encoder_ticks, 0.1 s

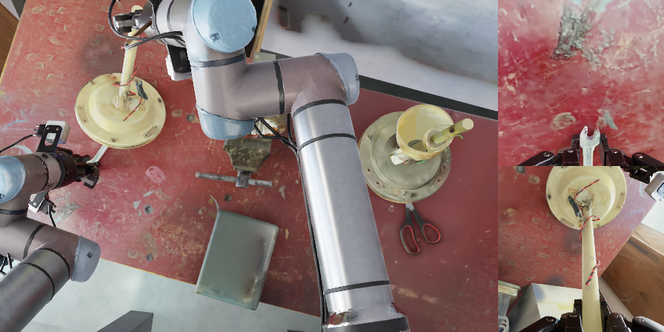R joints 104 -57 67 -132 -60 2, 731 160 313, 32 60 -73, -45 78 43, 21. L joints 78 -73 133 -167 -94 16, 506 309 17, 28 -14 -95, 47 88 0, 24. Camera 374 -78 1058, 16 2 -99, 11 -99 0
3236,1400,2812,548,1368,2068,21,2930,1216,3564,148,973,2226,24

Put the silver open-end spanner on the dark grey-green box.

3236,1400,2812,548,1368,2068,0,2932,1209,3571,147,972,2228,0
